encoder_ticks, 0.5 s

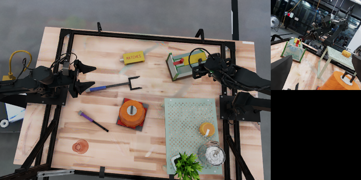R joints -27 55 30 -29 29 33, 186 -278 141, 67 25 -70, -35 94 0, 36. L joints 11 -2 1 4 -1 -25, 46 223 228, 20 -98 9, -89 -15 43, 80. Camera -200 25 1005, 25 2 -97, 9 -100 1
1740,2670,2392,1723,2377,2419,36,2169,2031,2055,2099,2041,1760,80

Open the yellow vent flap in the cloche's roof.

1713,2698,2374,1780,2360,2395,26,2169,2031,2055,2099,2041,1760,80
